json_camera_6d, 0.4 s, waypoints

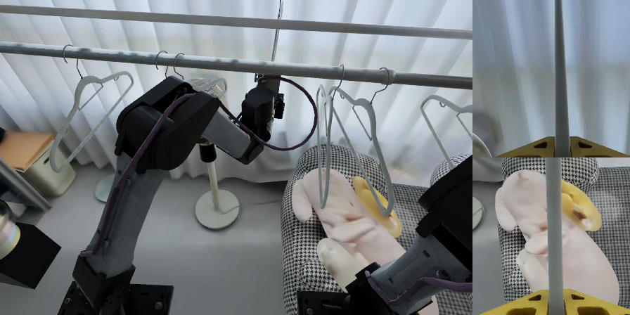R 486 18 494, 11 5 99, 98 13 -12, 5. L 89 -196 719, 20 -77 61, 98 16 -12, 5. Camera 568, -1 -67 -74
{"right": {"position": [0.486, 0.018, 0.494], "rotation": [0.136, -0.990, 0.035, 0.984, 0.131, -0.118], "gripper": 0.005}, "left": {"position": [0.089, -0.196, 0.719], "rotation": [0.006, -0.621, -0.784, 0.980, 0.158, -0.118], "gripper": 0.005}}

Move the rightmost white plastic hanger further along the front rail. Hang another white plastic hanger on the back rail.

{"right": {"position": [0.486, 0.018, 0.494], "rotation": [0.136, -0.990, 0.035, 0.984, 0.131, -0.117], "gripper": 0.000}, "left": {"position": [0.082, -0.201, 0.704], "rotation": [-0.011, -0.607, -0.794, 0.985, 0.129, -0.112], "gripper": 0.000}}
